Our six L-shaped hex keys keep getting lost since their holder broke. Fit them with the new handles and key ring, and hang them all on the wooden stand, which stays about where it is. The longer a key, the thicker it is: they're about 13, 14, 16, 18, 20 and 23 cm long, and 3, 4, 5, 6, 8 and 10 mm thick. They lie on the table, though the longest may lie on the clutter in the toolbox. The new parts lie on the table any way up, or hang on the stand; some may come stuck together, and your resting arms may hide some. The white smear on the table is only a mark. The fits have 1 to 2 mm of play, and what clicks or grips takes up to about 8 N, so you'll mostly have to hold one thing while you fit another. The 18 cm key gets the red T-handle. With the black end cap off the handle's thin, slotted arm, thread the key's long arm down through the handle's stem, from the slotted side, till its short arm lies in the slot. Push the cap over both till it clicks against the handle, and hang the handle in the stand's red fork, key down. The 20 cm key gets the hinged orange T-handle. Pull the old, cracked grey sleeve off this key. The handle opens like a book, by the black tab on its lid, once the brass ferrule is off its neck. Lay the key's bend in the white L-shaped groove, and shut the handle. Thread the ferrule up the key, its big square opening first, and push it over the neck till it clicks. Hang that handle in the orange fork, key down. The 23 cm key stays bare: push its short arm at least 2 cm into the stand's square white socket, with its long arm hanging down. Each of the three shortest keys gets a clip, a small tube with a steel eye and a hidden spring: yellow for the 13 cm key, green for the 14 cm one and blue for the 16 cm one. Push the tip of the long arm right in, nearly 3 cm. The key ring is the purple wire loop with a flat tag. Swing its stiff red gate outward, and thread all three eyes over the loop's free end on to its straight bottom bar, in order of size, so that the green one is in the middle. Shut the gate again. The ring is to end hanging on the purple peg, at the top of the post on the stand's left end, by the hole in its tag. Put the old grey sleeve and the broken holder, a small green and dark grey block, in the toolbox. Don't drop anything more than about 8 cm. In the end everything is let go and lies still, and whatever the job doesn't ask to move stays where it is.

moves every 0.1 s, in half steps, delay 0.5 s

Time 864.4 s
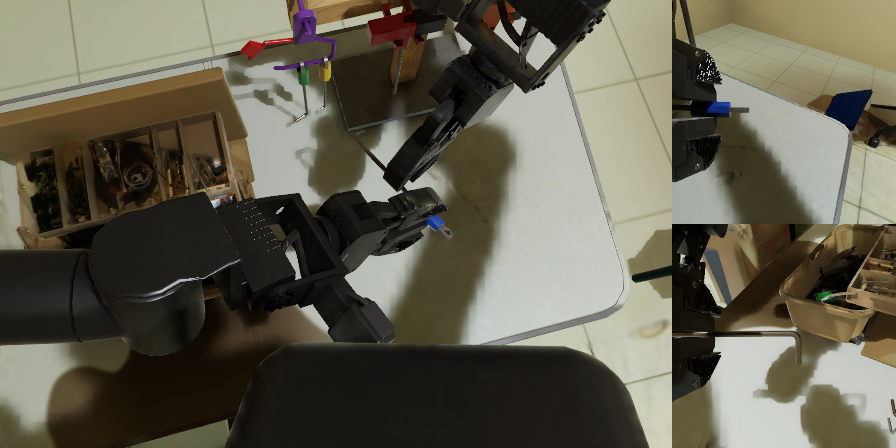C577 R525651299454577457559563550005e604558292 L535651289575560530457577453015e408590248

L505500491500504500506
L505500491
L504500495
L503500497
hold
R496506511505500497495 L495494496
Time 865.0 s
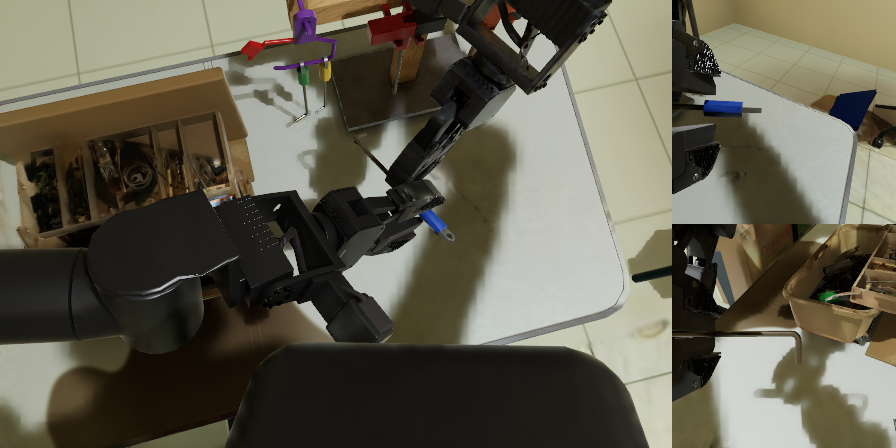C577 R526651298454577456559564550005e604558292 L534652290574560531457577453028e408590247

R495512522508500494495 L487490494
R496516526509500492495 L483488495
R497516529509502492495 L482488496
R498516527509502492495 L482486496
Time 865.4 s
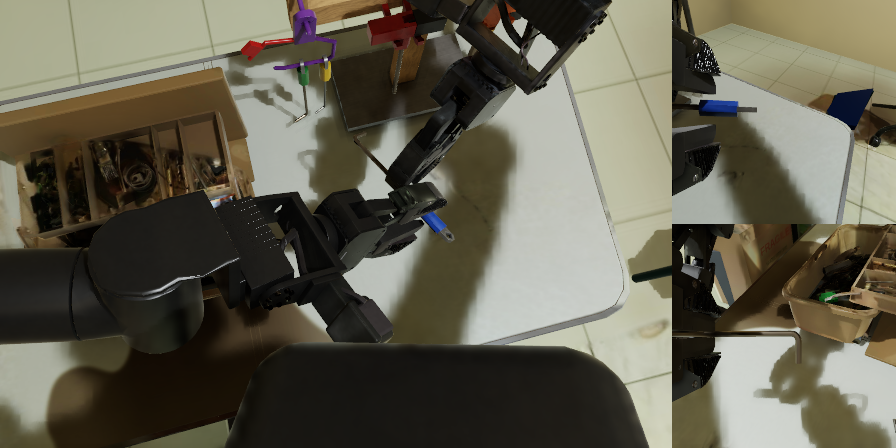C577 R526651298454577456559564550006e604558292 L534652289574560530457577454029e407589247

R498516527509500492495 L483486495
R498512518506500495495 L489490496
R500510519506500494495 L490498512501496503500
R502510521509502490495 L490504524505494506500
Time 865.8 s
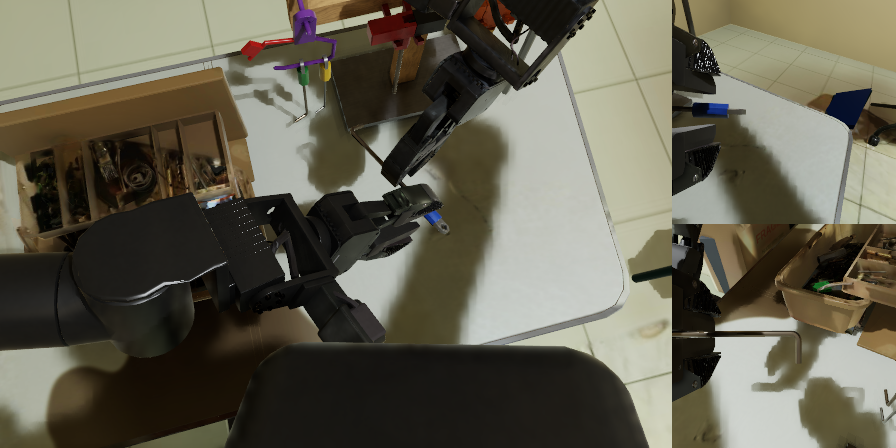C577 R525653302457581460561559553006e602557293 L532650288575560530456577454029e406588245

R499508523511502491495 L491504529504494508500
R503508524511500491495 L489506528504494508500
R502510521509500490495 L488506530506494508500
R500508521507502492495 L492504527506496506500
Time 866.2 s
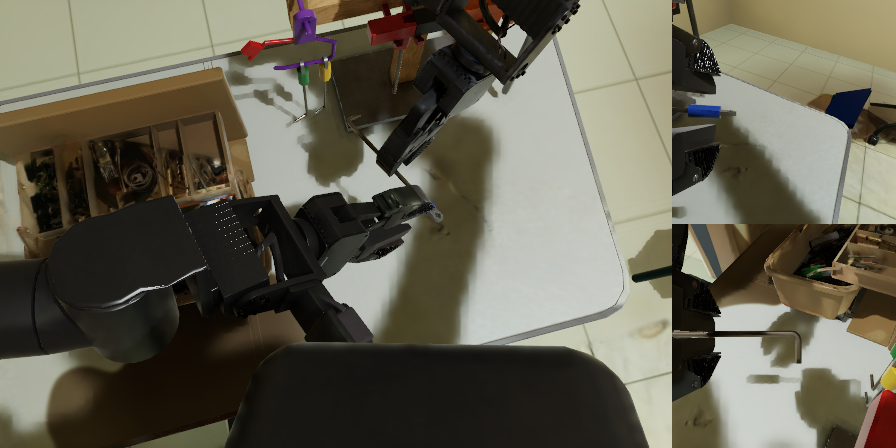C577 R524655306460585464564553555006e598557294 L530648287574560530456577454029e404587242

R504504520507502492495e493500502 L495508523504496508500e508508509
R507502519509502492495e498498499 L496510526504494508500e512510514
R502500513508502494496 L500508525506494506500
R503500511507502492496 L499508523506496508500
